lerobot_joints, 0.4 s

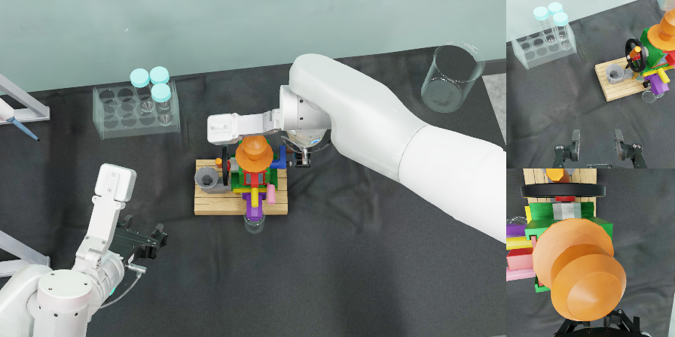R joints 100 5 -125 -57 49 43 45, 580 -62 133, 27 -2 -96, 96 -8 27, 13. L joints -13 62 23 -125 -90 51 33, 447 203 172, 66 -26 -71, -38 -93 0, 43. Camera 86 69 1083, 44 -5 -90, -11 -99 0
{"right_j1.pos": 99.9, "right_j2.pos": 5.3, "right_j3.pos": -124.5, "right_j4.pos": -57.4, "right_j5.pos": 49.1, "right_j6.pos": 43.1, "right_j7.pos": 45.4, "right_grip.pos": 19, "left_j1.pos": -13.3, "left_j2.pos": 62.0, "left_j3.pos": 22.5, "left_j4.pos": -124.9, "left_j5.pos": -89.7, "left_j6.pos": 50.7, "left_j7.pos": 33.1, "left_grip.pos": 61}

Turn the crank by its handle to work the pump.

{"right_j1.pos": 97.3, "right_j2.pos": 6.2, "right_j3.pos": -122.8, "right_j4.pos": -57.9, "right_j5.pos": 47.9, "right_j6.pos": 43.8, "right_j7.pos": 43.8, "right_grip.pos": 0, "left_j1.pos": -13.3, "left_j2.pos": 62.0, "left_j3.pos": 22.5, "left_j4.pos": -124.9, "left_j5.pos": -89.7, "left_j6.pos": 50.7, "left_j7.pos": 33.1, "left_grip.pos": 60}
